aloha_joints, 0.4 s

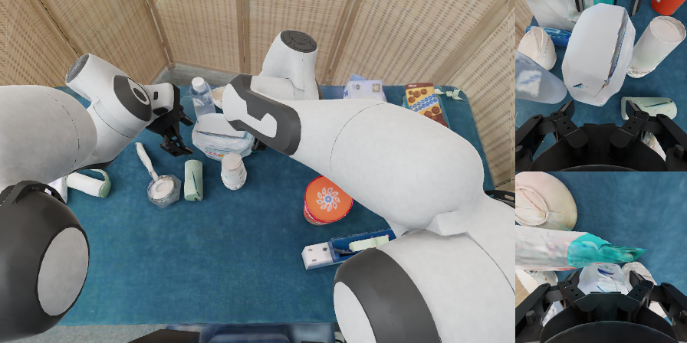R joints 15 35 7 -98 14 133 47, 618 33 99, -6 24 -97, -99 -16 3, 85. L joints 0 28 4 -115 -45 134 73, 603 209 78, 6 -47 -88, -99 -17 3, 85. Camera 220 1 830, 37 2 -93, 7 -100 1
[-0.008, 0.482, 0.075, -2.003, -0.783, 2.346, 1.268, 1.00, 0.258, 0.609, 0.129, -1.716, 0.249, 2.330, 0.819, 1.00]

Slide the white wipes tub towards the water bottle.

[-0.009, 0.522, 0.065, -1.975, -0.802, 2.382, 1.295, 1.00, 0.278, 0.631, 0.135, -1.703, 0.257, 2.370, 0.826, 1.00]
